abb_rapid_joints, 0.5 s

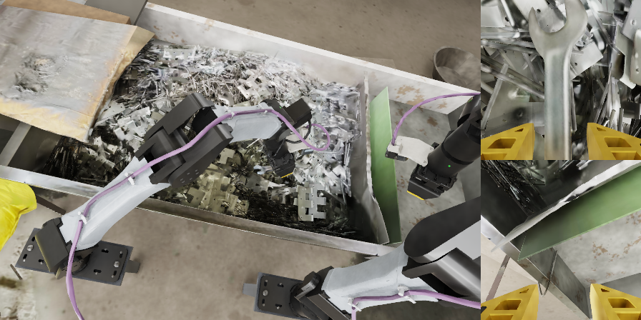R joints -29 103 94 -80 12 -91, 275 -440 263, -9 -20 -98, 89 -46 1, 33. L joints -45 149 118 -42 22 12, 342 -183 57, -9 -44 -89, -86 -42 30, 33. Camera 0 5 752, 43 -8 -90, 17 -97 17
T_ROB_R: MoveAbsJ [-28.6,103.1,94.0,-80.5,12.4,-91.1], vmax, fine, tool0;
T_ROB_R: g_MoveTo 33.1;
T_ROB_L: MoveAbsJ [-45.4,149.4,117.6,-42.4,22.4,12.4], vmax, fine, tool0;
T_ROB_L: g_MoveTo 32.9;

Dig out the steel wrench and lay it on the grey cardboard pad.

T_ROB_R: MoveAbsJ [-28.6,103.1,94.0,-80.4,12.4,-91.1], vmax, fine, tool0;
T_ROB_R: g_MoveTo 33.8;
T_ROB_L: MoveAbsJ [-45.3,149.6,118.1,-42.8,22.4,12.5], vmax, fine, tool0;
T_ROB_L: g_MoveTo 21.2;
